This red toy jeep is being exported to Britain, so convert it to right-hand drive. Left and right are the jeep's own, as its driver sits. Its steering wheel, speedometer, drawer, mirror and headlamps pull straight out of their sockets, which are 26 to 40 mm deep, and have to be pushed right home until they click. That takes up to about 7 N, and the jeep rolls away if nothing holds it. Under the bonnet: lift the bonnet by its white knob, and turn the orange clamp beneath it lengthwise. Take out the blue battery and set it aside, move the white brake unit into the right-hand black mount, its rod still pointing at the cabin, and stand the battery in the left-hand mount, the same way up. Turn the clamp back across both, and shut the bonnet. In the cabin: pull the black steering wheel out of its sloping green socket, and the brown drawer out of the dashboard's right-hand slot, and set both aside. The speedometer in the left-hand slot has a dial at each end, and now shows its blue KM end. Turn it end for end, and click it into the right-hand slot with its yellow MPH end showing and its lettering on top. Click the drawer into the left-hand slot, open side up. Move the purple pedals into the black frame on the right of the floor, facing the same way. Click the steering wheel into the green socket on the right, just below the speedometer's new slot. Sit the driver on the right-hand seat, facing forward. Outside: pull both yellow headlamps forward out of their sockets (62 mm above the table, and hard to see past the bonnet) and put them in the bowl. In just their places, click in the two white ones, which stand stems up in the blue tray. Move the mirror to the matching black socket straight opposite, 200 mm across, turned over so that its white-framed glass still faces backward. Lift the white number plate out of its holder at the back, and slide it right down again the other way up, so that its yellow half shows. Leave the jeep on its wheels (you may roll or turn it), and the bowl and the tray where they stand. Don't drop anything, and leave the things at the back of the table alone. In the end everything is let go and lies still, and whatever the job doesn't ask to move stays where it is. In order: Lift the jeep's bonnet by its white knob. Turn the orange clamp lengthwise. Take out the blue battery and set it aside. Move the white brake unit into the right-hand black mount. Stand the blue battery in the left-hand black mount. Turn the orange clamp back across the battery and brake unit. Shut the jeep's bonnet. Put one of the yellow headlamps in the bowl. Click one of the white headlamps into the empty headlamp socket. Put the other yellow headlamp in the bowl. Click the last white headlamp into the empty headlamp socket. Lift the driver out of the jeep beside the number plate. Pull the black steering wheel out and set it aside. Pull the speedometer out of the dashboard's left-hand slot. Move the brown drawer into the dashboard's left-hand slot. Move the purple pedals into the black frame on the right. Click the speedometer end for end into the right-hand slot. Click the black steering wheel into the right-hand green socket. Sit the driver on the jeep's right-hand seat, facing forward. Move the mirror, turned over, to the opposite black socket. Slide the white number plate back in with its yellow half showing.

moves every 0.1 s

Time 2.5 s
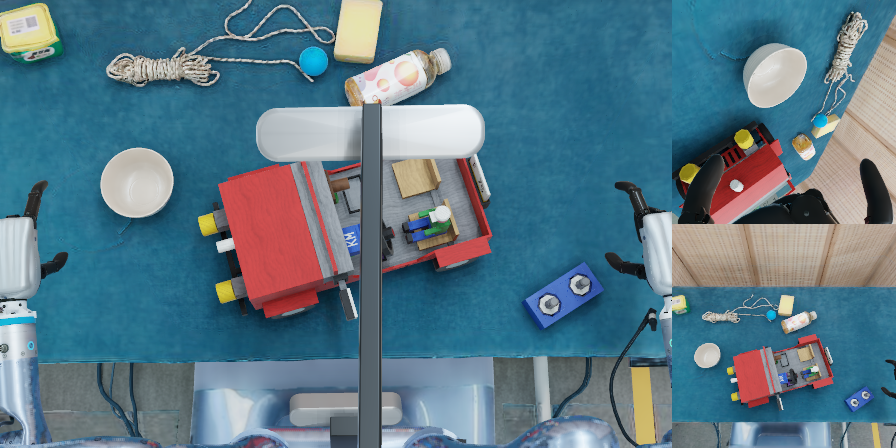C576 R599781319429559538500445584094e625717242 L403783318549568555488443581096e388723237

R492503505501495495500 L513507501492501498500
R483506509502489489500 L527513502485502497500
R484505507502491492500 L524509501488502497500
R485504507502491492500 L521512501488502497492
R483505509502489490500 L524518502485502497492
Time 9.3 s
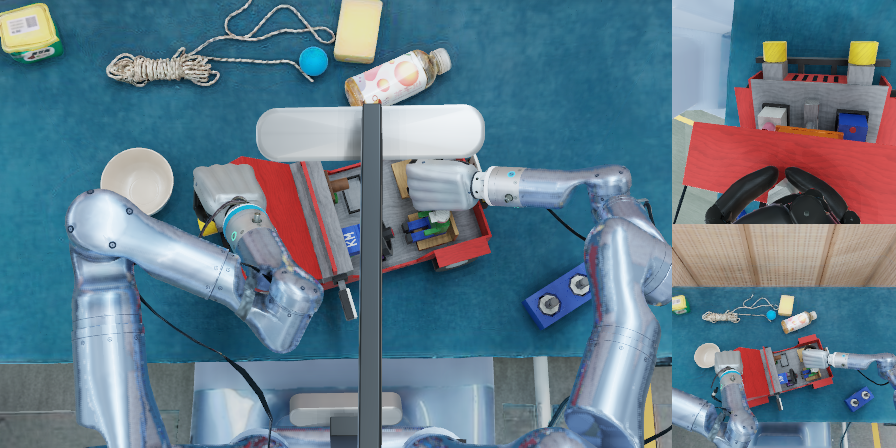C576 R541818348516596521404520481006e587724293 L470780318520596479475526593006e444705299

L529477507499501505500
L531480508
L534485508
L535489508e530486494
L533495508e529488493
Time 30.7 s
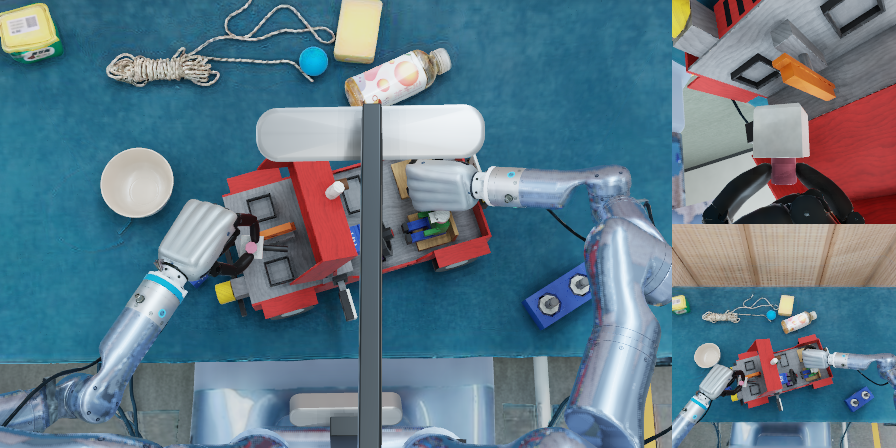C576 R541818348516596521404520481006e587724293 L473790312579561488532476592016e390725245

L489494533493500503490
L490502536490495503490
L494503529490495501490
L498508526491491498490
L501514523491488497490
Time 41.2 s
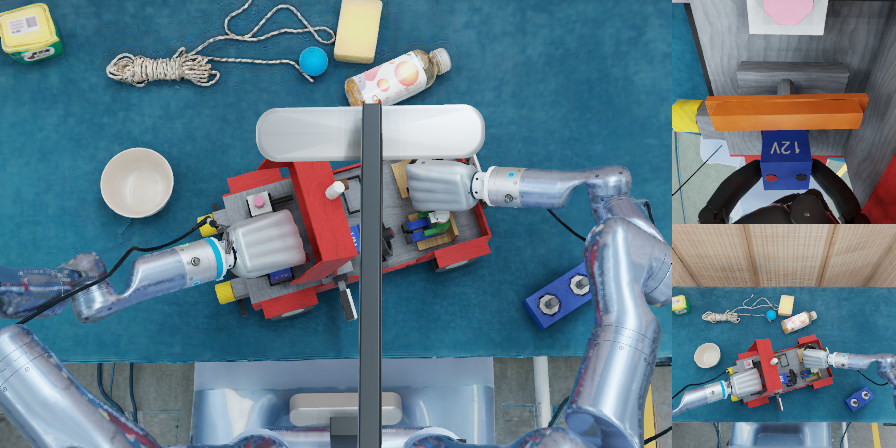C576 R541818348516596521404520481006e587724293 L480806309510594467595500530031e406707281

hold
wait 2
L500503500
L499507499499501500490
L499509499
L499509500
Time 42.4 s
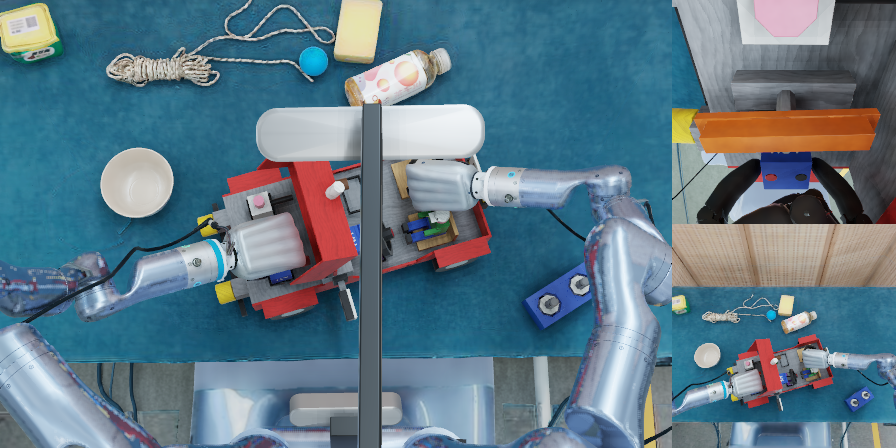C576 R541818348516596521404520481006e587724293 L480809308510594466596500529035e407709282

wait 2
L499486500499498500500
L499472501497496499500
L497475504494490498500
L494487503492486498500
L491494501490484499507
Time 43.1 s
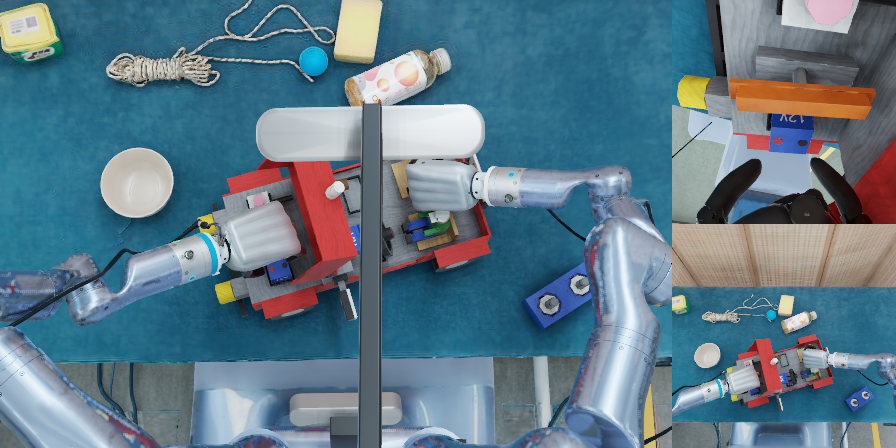C576 R541818348516596521404520481006e587724293 L479802308516590460592501540036e405702280

L490493501490483498507
L489493501490483498511
L488494500490483498509
L488494499491483498511
L488494498491482498509
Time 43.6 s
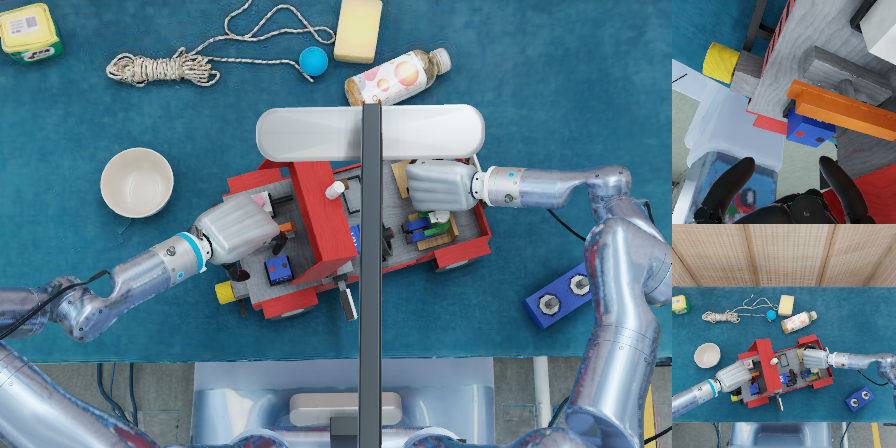C576 R541818348516596521404520481006e587724293 L474799308534581453574508567048e402699275

L489494498492482499512
L490495499493484499509
L493497498495488499506
L493497498496489500505
L494497497496486500505
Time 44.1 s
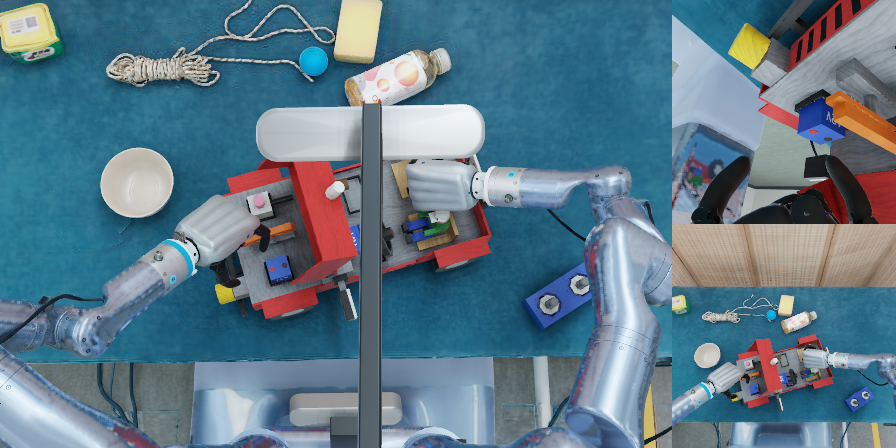C576 R541818348516596521404520481006e587724293 L470797307547576455556514582055e402695274

L494498498497488500505
L496498497496486500500
L496497496496483501500
L499498496498488500500
L500500498499496500500
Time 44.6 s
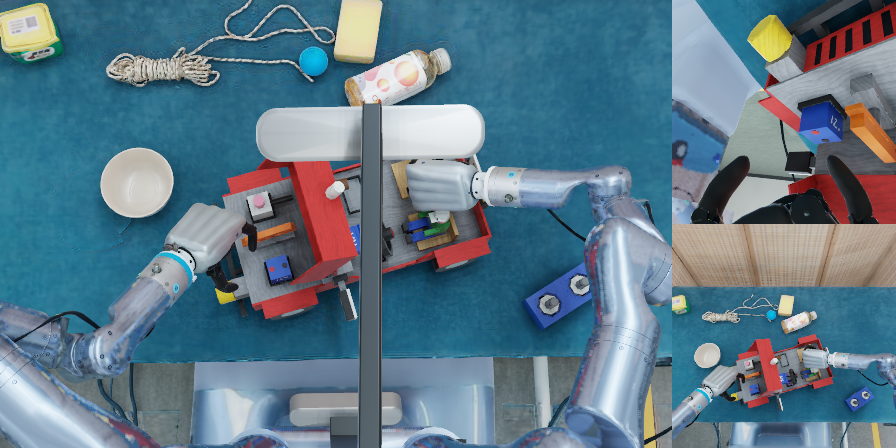C576 R541818348516596521404520481006e587724293 L468795306555575463537518591056e404696277

hold
hold
hold
hold
L499509501
L500517502
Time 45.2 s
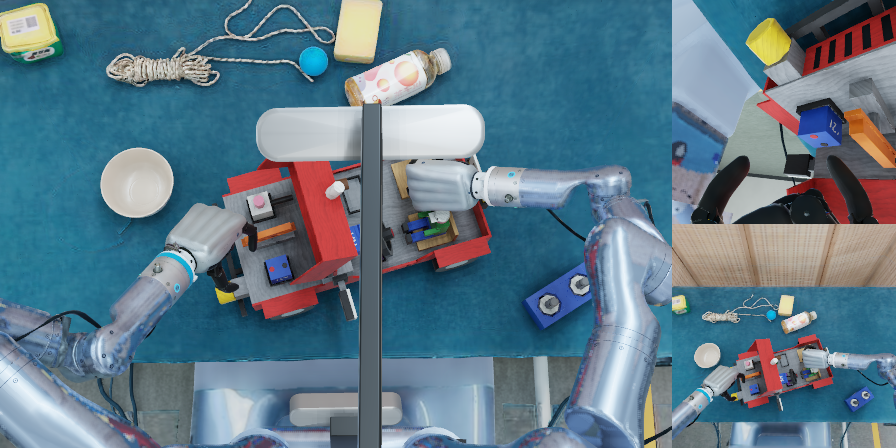C576 R541818348516596521404520481006e587724293 L468798306555574463537518591056e404697277

L499516504
L497510507
L495505510
L495501512
L496499514
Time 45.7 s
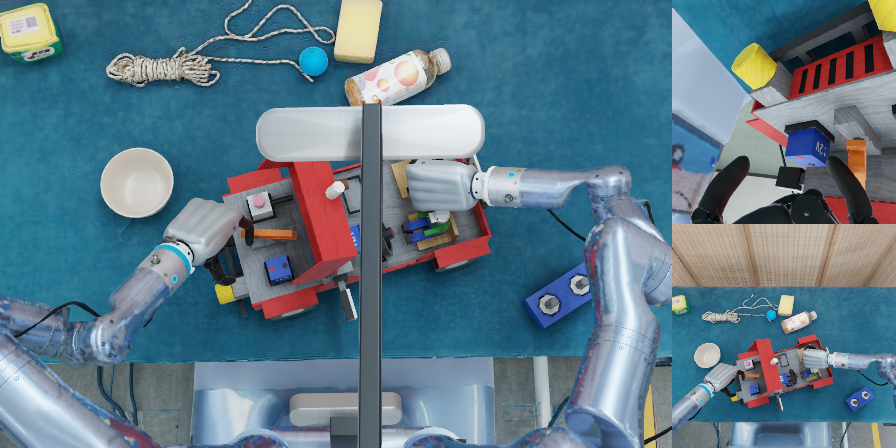C576 R541818348516596521404520481006e587724293 L466802310556574462537519591056e404700278

L497499515
L502499514
L503500514
L505500512
L507500510
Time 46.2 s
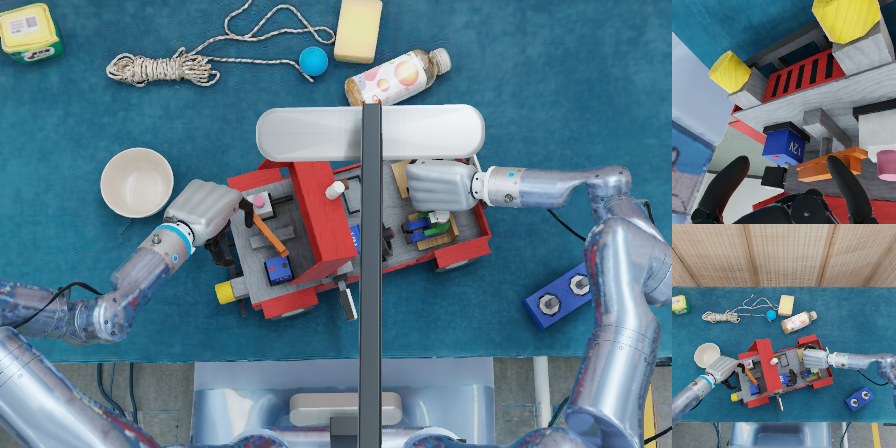C576 R541818348516596521404520481006e587724293 L466802317555575462537519591056e406698280

L508499507
L509499506
L504497503
L500495501
L496486499
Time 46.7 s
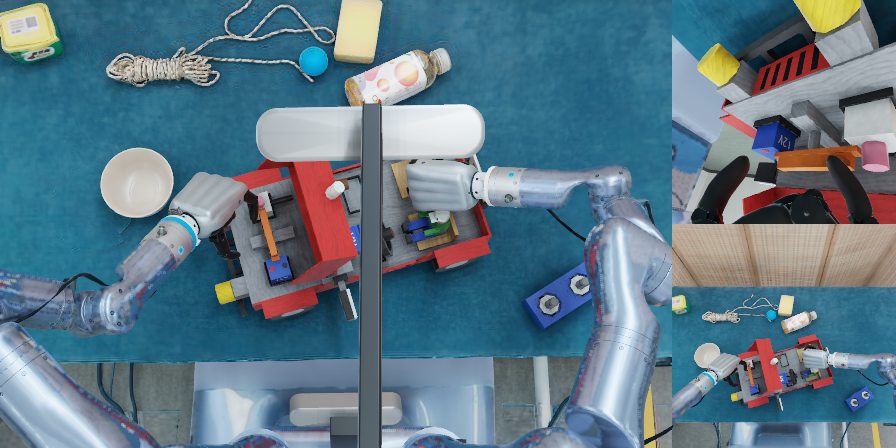C576 R541818348516596521404520481006e587724293 L468800319555574462537519591056e407697281

L497479498
L498485500
L501495500
L502500499
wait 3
L500496509499496507500
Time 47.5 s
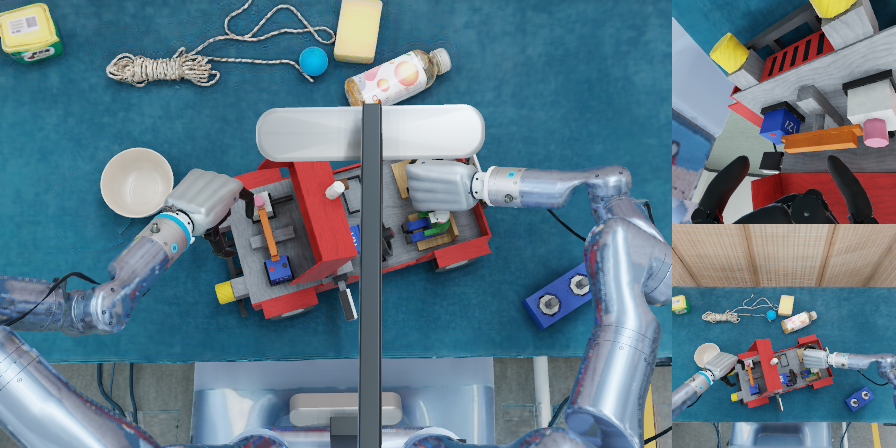C576 R541818348516596521404520481006e587724293 L467796319554575462536520591056e410691280

L499492519497492514500
L501485523499489516500
L502483520501487516500
L507479515504487515496
L512477510505488514500
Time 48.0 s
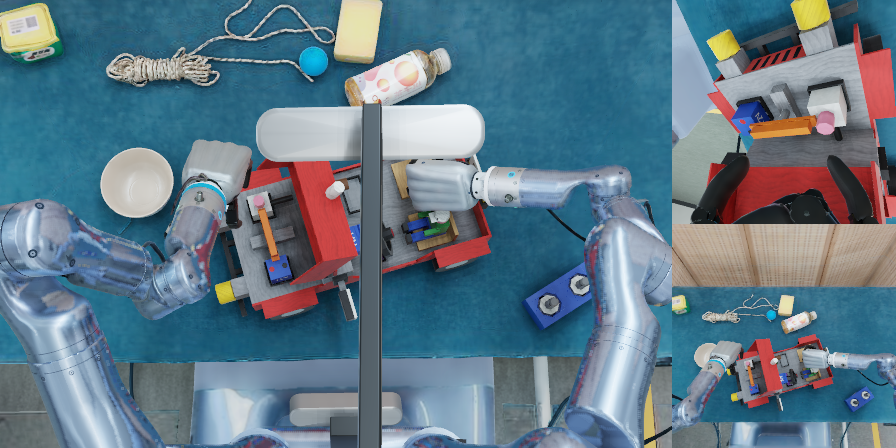C576 R541818348516596521404520481006e587724293 L468787328539588473511525596056e438677289

L516474504509488513494
L520470501512488512495
L528467495513489510489
L533464492514489509491
L541465488511491508487
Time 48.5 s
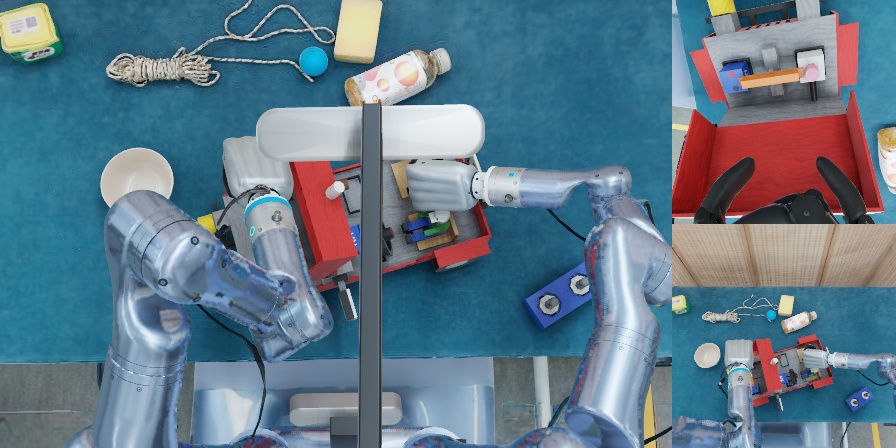C576 R541818348516596521404520481006e587724293 L481771327524597498487505599041e469672285

L546467486507491507492
L537481493498493503500
L524494498492495501500
L515499502492496500500
L514500502494497500500
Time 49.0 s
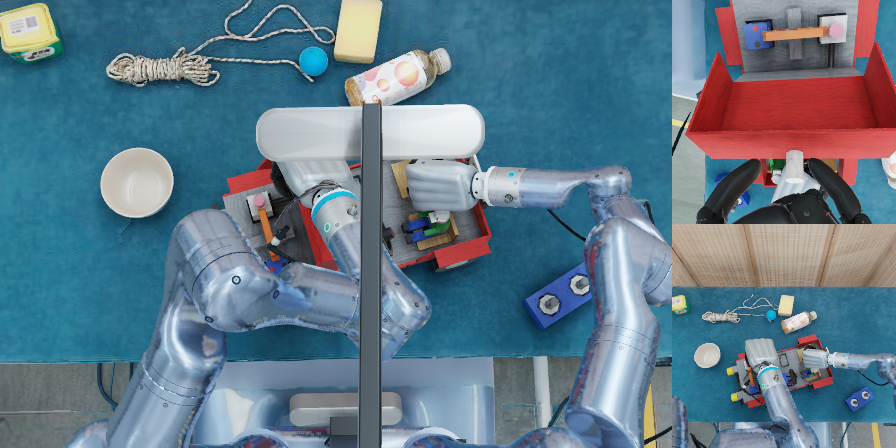C576 R541818348516596521404520481006e587724293 L495764325517598494478510597034e479673280

L508501501496498500500
L505503502495498500500
L504504504493498500500
L505505505492498499500
L505505505492498500500
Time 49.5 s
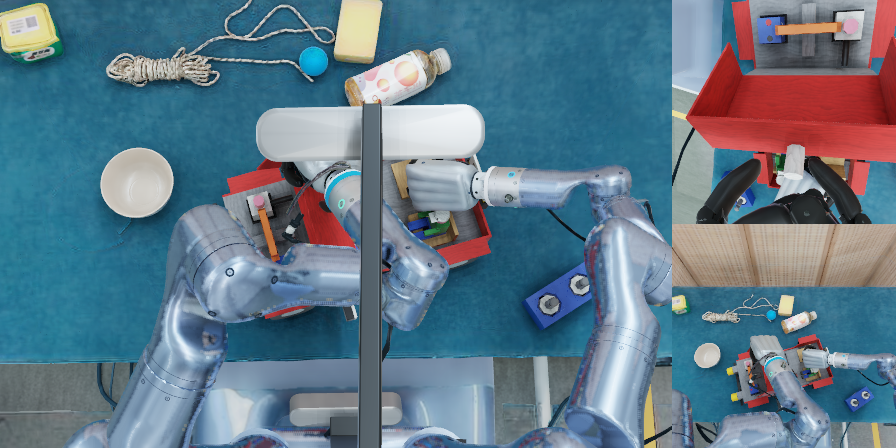C576 R541818348516596521404520481006e587724293 L497765327516597485476519595034e479675282

L505505505492498500500
L504503503496498499500
L501502501
hold
hold
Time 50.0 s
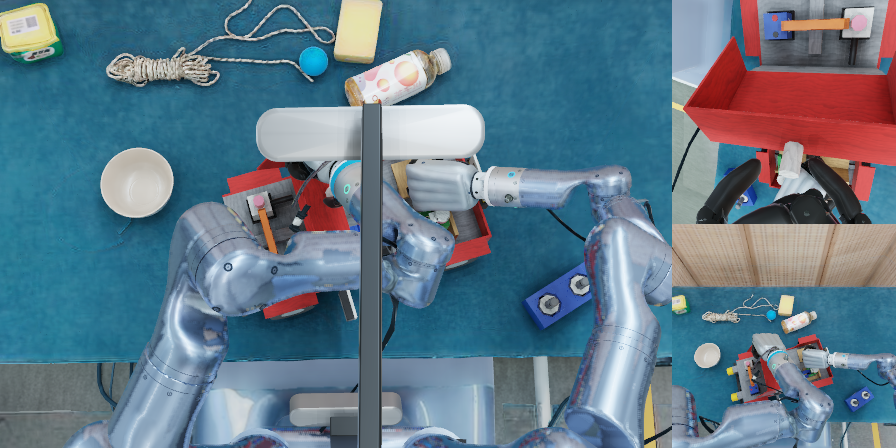C576 R541818348516596521404520481006e587724293 L499766328517596479475525593034e479678283

hold
L503508501
L507516502
L508516503
L505512503
L502505503500500500482
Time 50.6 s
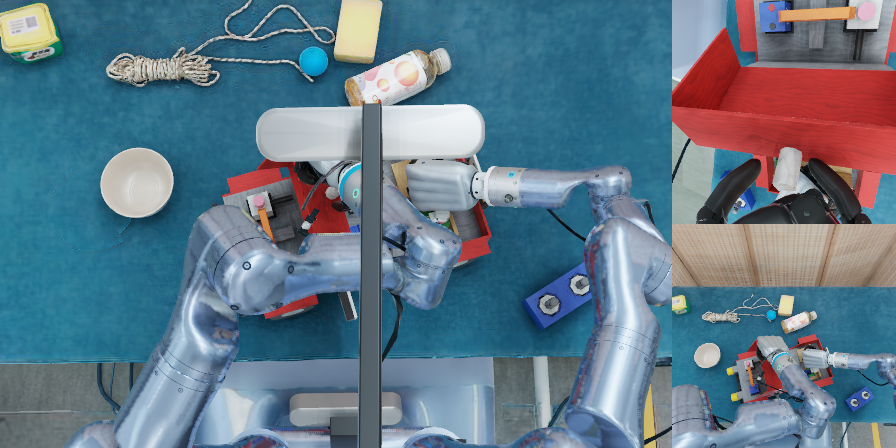C576 R541818348516596521404520481006e587724293 L501772328517596478475526593029e482682284

L500501502500500500482
L500499502500500500493
hold
hold
hold
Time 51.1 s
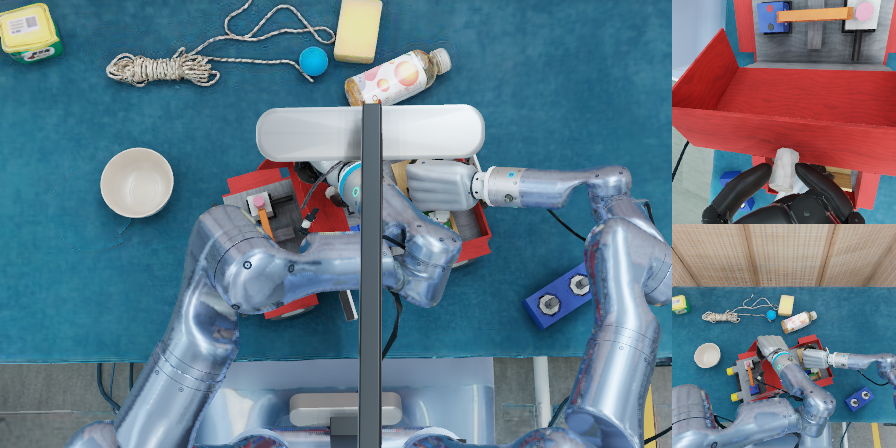C576 R541818348516596521404520481006e587724293 L501773328517596478475526593017e482682284

hold
L489497497
L478493494
L470493491
L469495490
L469499490
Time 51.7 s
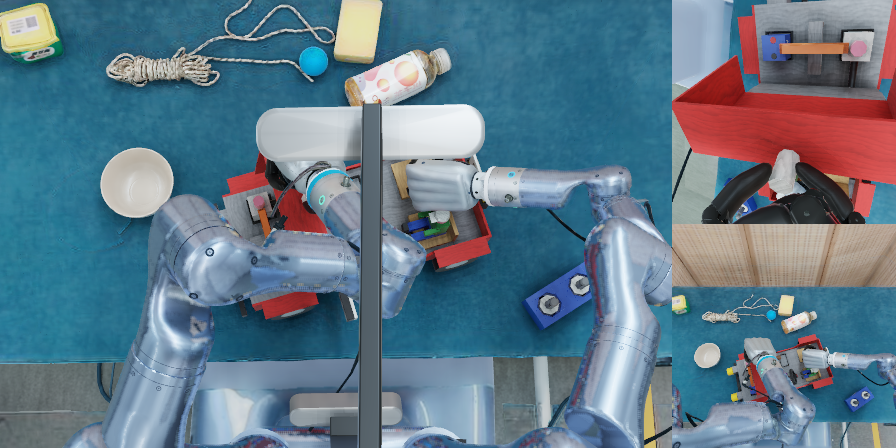C576 R541818348516596521404520481006e587724293 L492771326518596478475526593017e475676285

L469502490
L469505490
L468508490
L469512490
L470514490
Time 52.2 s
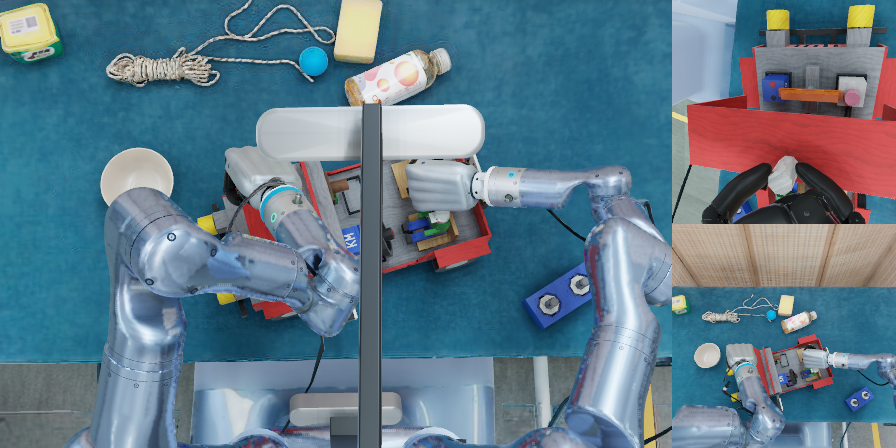C576 R541818348516596521404520481006e587724293 L477773321518596479475525593017e465674287

L472517491500500498500
L474520491501500496500
L476522492501500493500
L478521494502501491500
L479523494502501491500
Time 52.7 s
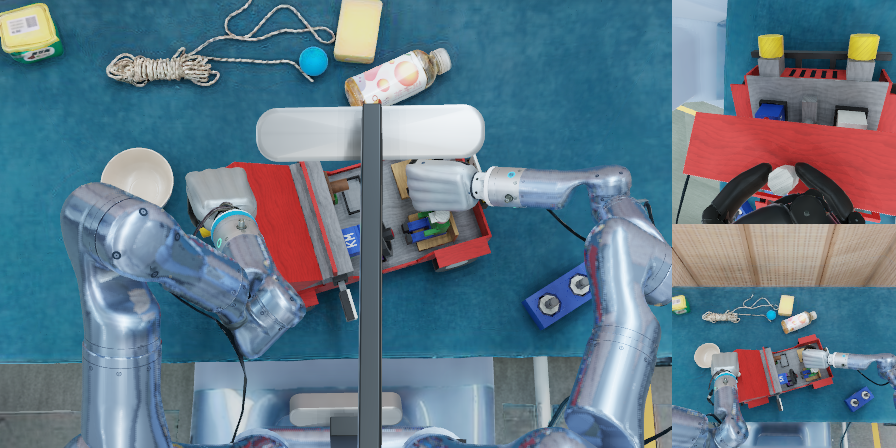C576 R541818348516596521404520481006e587724293 L467783318529594482476525594017e457676290

L482525494502501491500
L485527495502501491500
L487528496502501491500
L491527497503501492500
L494523498502501493500e478533508
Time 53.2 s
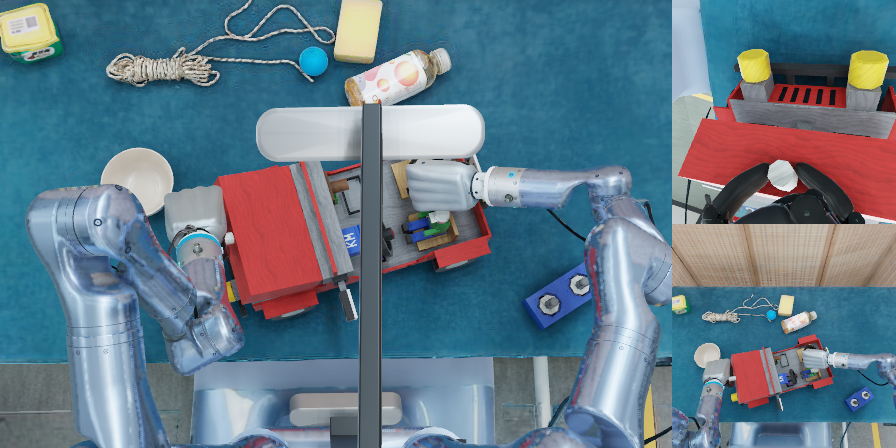C576 R541818348516596521404520481006e587724293 L461797316546588487481524595017e445691297

L495518499502501494500e480526505
L497511499501500496500
L498509500501500498500
L499509500501500497500
L499509500501500497500
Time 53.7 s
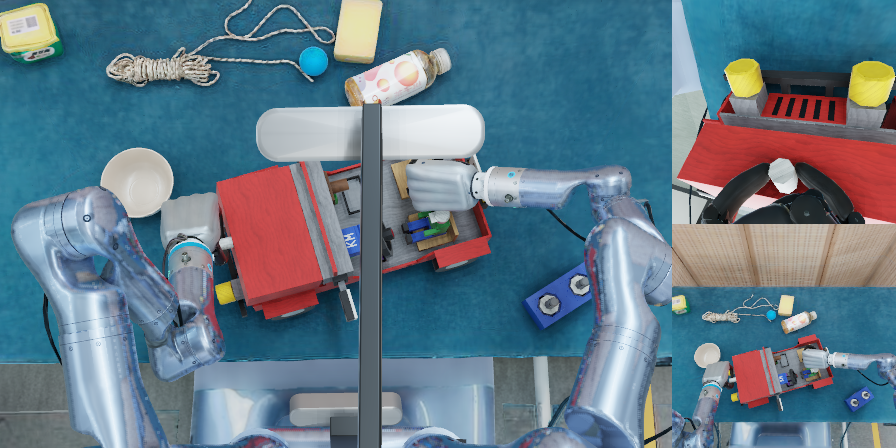C576 R541818348516596521404520481006e587724293 L460802316552585489483523596017e439699298

L500508501501500497500
L500508501
L499508501501501498500
L499507501501500497500
L499504501
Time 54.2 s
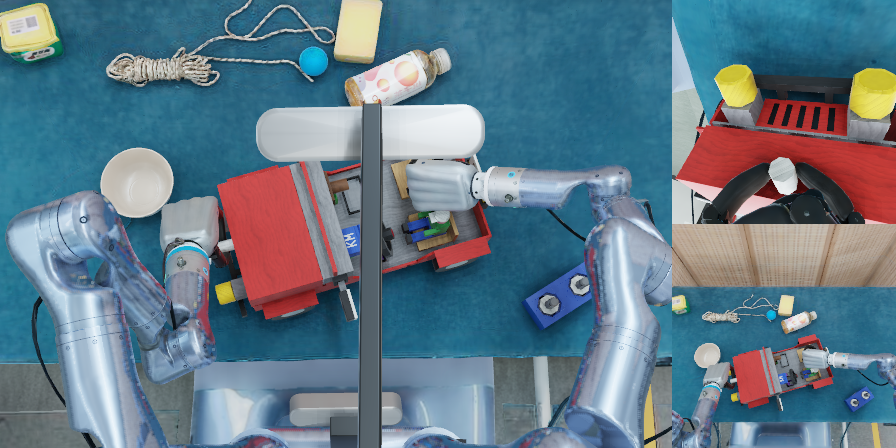C576 R541818348516596521404520481006e587724293 L460806316555583489484523596017e437703298

L499502501
hold
hold
hold
hold
L499500501501500500519
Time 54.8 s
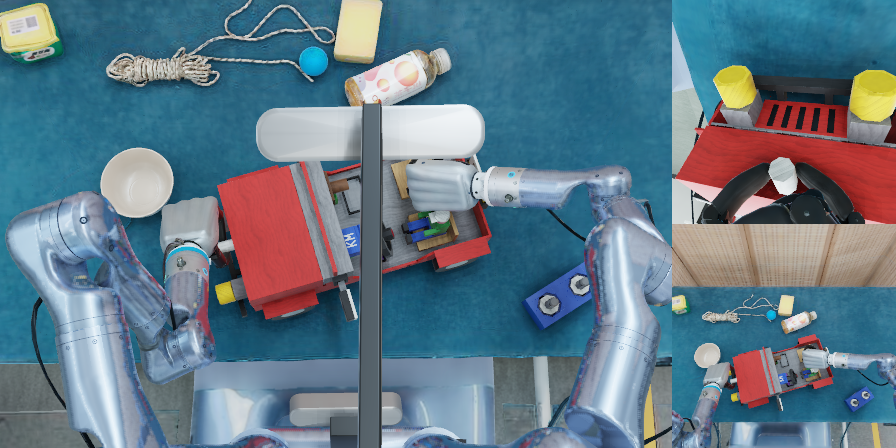C576 R541818348516596521404520481006e587724293 L460806316556582490484523596018e436704298

L499500501501500500519
L499500500500500500511
L501500498499501500505
hold
hold
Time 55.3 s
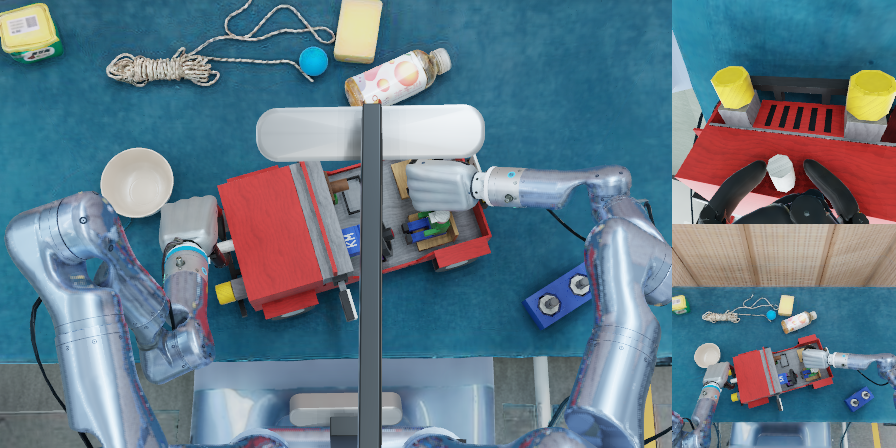C576 R541818348516596521404520481006e587724293 L460806316556582490484522596027e436704298

hold
L486504501502499500500
L471508502503499501500
L471509501
L484505513504498501519
L493503521506497500519
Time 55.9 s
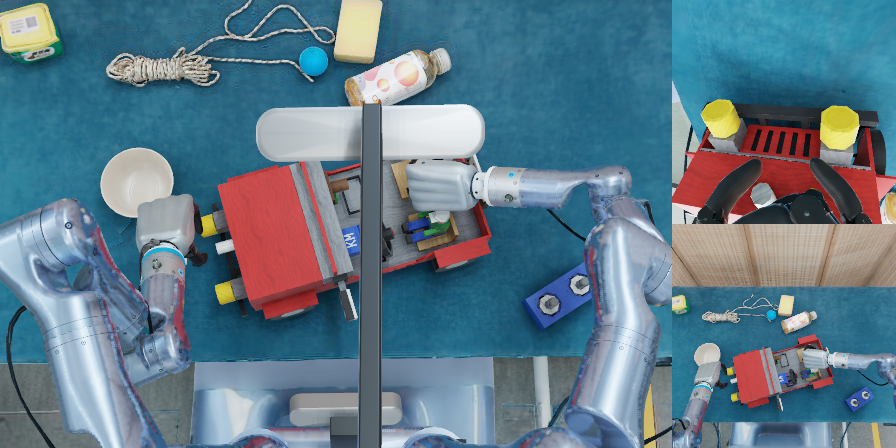C576 R541818348516596521404520481006e587724293 L450809319554584496482517597038e431707296

L495504521506497501512
L497504517505498501505
L497503513504498500500
L498506507504497500507
L500508503505496501507
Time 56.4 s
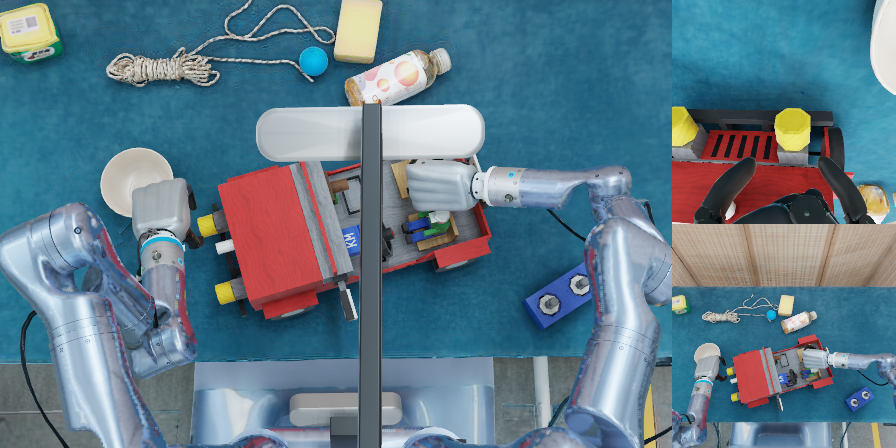C576 R541818348516596521404520481006e587724293 L448811326553585505478508597046e432713296

L502509500504496501505
L501508501504496500500
L500508502504495500500
L500509501504495501500
L501506500503497500500
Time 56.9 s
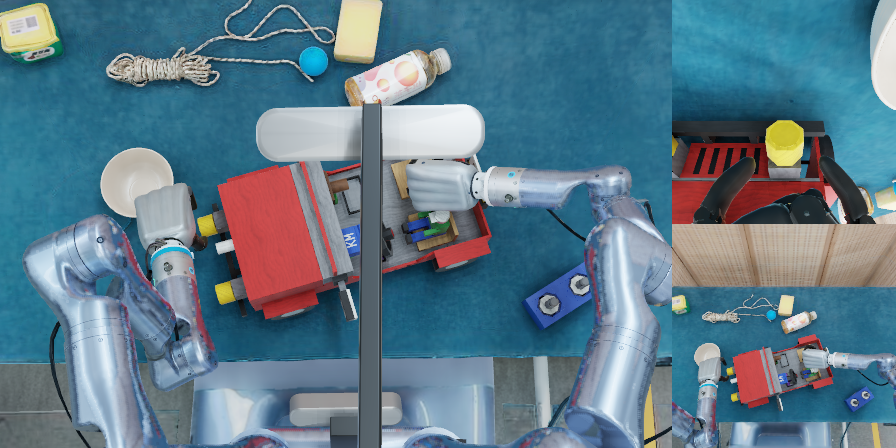C576 R541818348516596521404520481006e587724293 L449814327551585515471500596046e435722296

L501503499
hold
hold
hold
L503509501
L506517503
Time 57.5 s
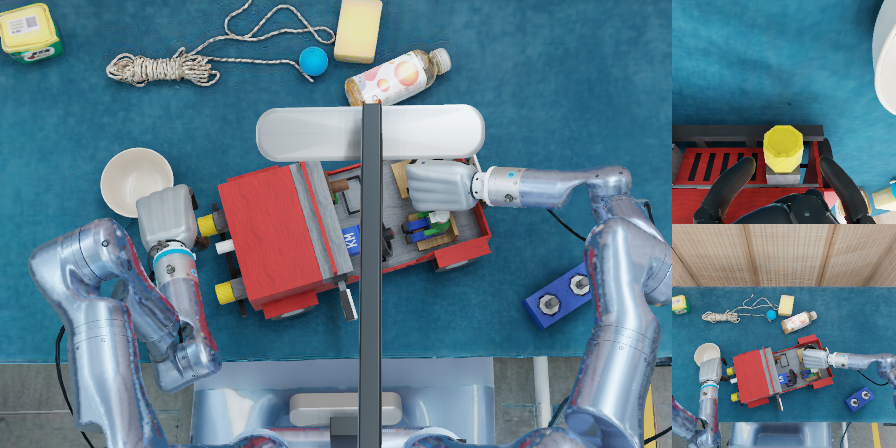C576 R541818348516596521404520481006e587724293 L449816327551585517470499595047e435725296

L507517501
L506513500
L503507500499500500460
L501503500499500500460
L499500500500500500472
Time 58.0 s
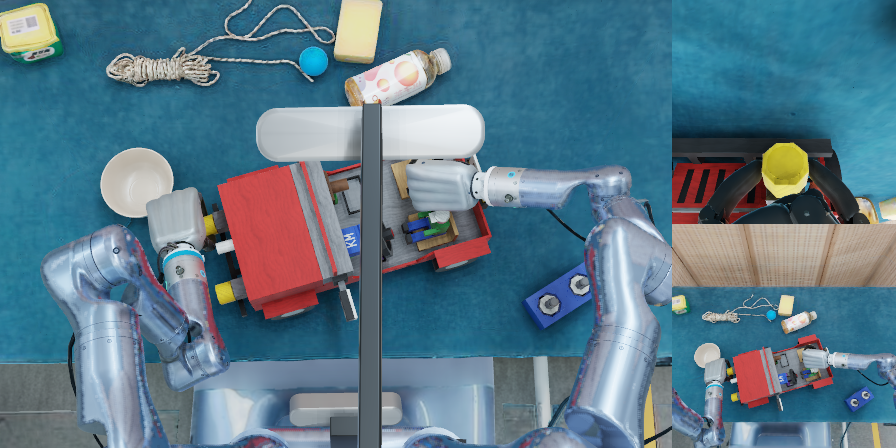C576 R541818348516596521404520481006e587724293 L451821327551584516471500596029e437729295

L499500501500500501476
L499500501500500501476
L499500500500500500476
L496500499
L492499499500499501490
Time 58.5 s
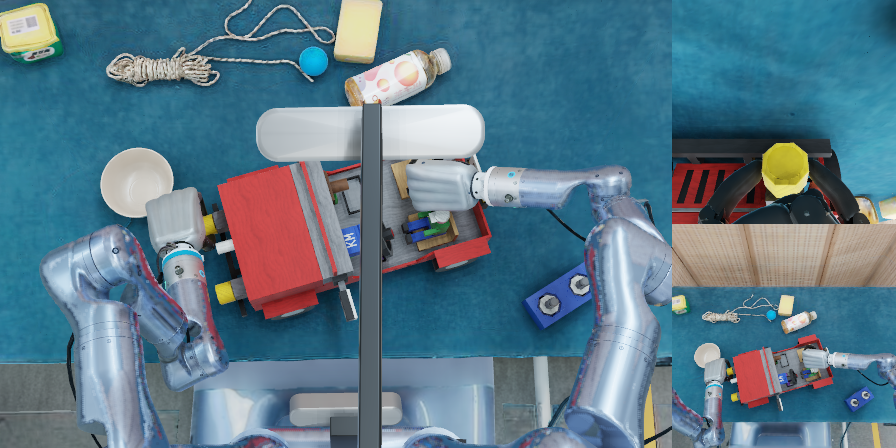C576 R541818348516596521404520481006e587724293 L451821328551584516471500596029e437729295

L489499498
L488499498
L488499498
L489499498500499501490
L484499497
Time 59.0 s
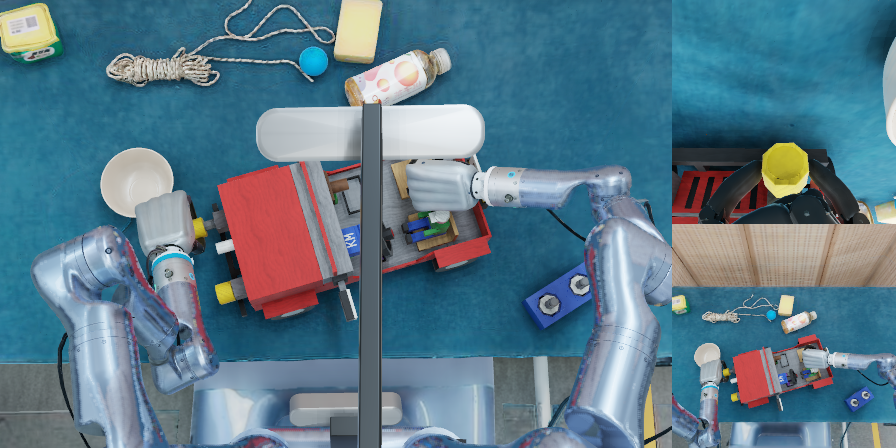C576 R541818348516596521404520481006e587724293 L447821326551585516470500595029e435728294

L480498495501501500490
R501501500500500500522 L478488504500506501490
R501501500500500500522 L482479514498511504490
R500501500500500499513 L481476524500514505490
R499500499500500500505 L480480525500515506490e483464499
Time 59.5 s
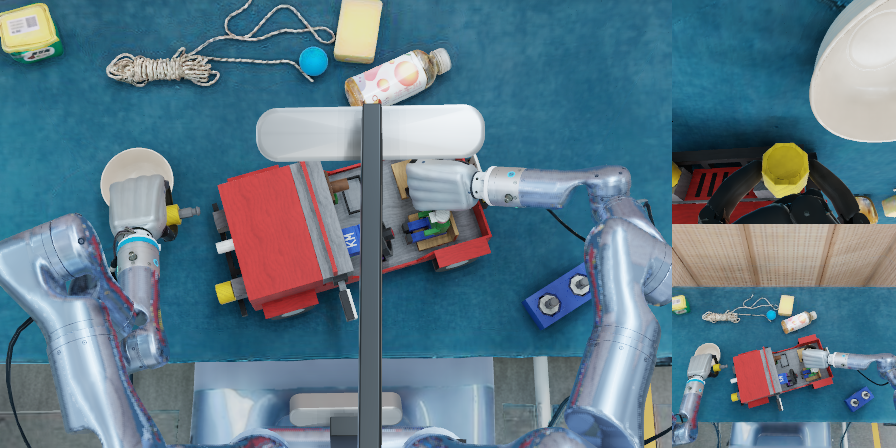C576 R541818348516596521404520482017e587723293 L437814331548587507485500599029e428716295

L484488516500510504490
R502485499499502501500 L484491516501510504490
R502470498498505502500 L480495517501513505490
R501471505500504502500 L482495516502510504490
R506474501498509504500 L482501514502511504490
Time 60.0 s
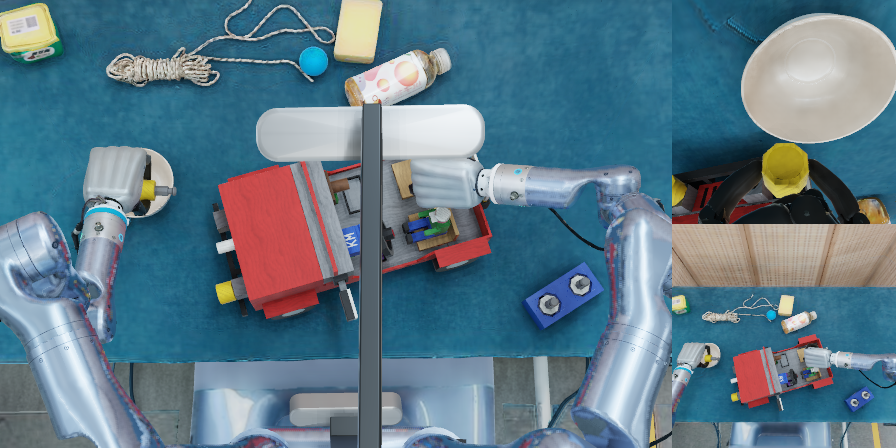C576 R543811346516597516403518486018e591714292 L428811340543590500504498600029e422710293

R512474490494514506500 L481505518503514505490
R520474487494516506500 L475508519504514507490
R524479485495515506500 L480513516504514506490
R519486487497511505500 L486513509503511504490
R520489487497510504507 L494507503501505503490
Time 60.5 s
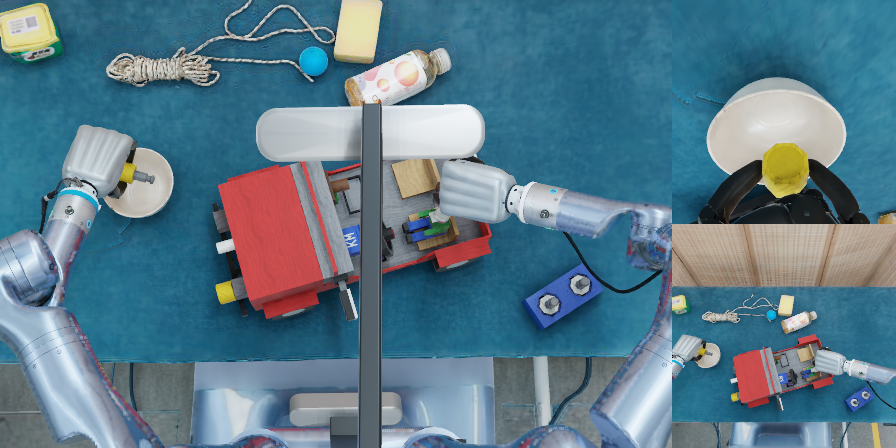C576 R551804338511599504401511505018e600704287 L419814347535593498524492597029e418716290

R522490483496511505507 L500503499
R526492482496511505505
R526494481496511505507
R526497479497511504507
R526498479497511504505
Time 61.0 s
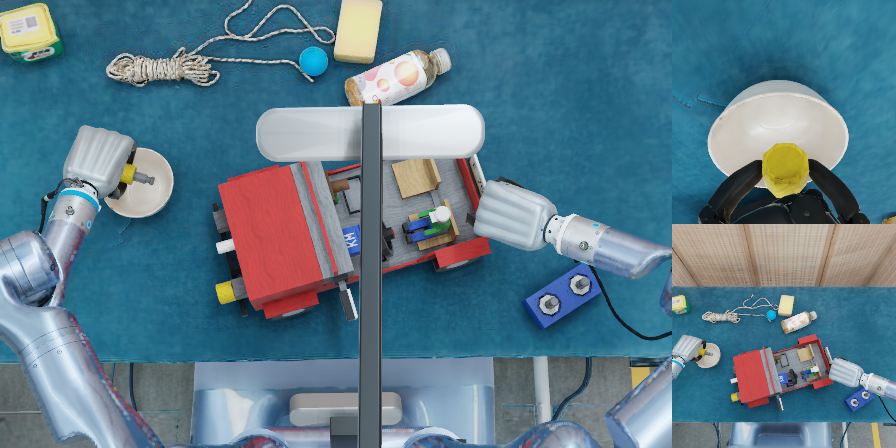C576 R565802325504600493403505524025e610700277 L419815347534594498525493596029e418716290

R516497489498507503500
R516499490498507503507
R520501484497510505507
R528505478496512505505
R517501489498507503500
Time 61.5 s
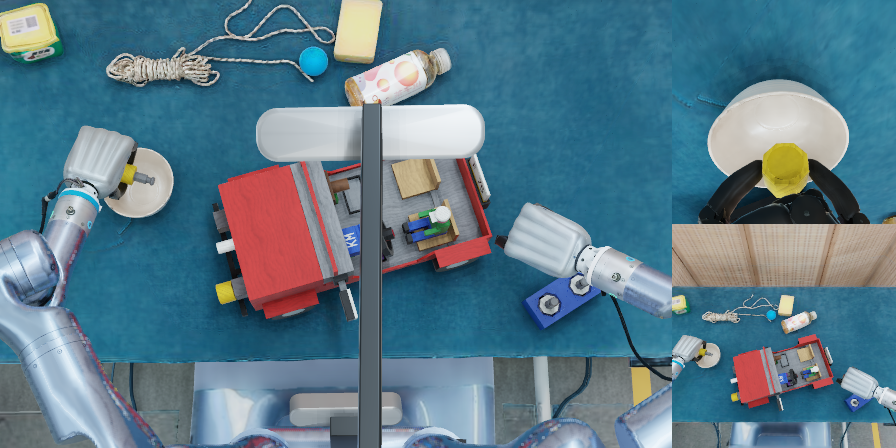C576 R575805316497599486407502538028e615702270 L419815347534594498525493596029e418716290

R516504490498507503507
R520507487498510504507
R524512481496512504505
R521515484496512505500
R518517487496511505500
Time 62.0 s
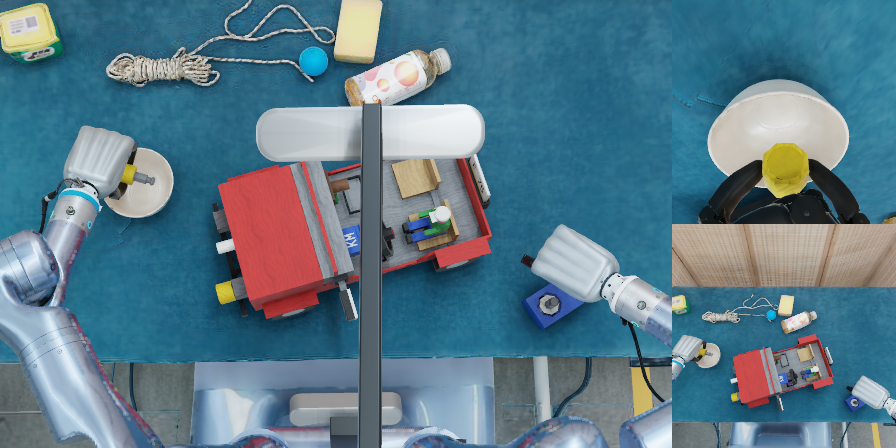C576 R585811307488597479415501553032e619707264 L419815347534594498525493596029e418716290

R514516489496510504500
R508508496498507502500
R505507500499506502500
R504509502499506503500
R504510502499505503500
